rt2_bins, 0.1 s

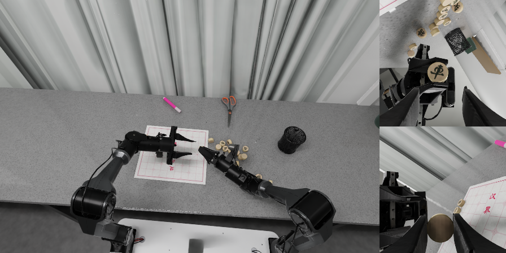R 307 12 128, 55 83 3, 49 -29 -82, 25. L 303 68 152, 14 -92 -35, 84 -8 54, 41. Camera -116 43 905, 56 3 -82, 6 -100 0

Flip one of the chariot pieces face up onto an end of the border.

0 128 128 128 128 128 127 209 128 128 128 128 128 128 150
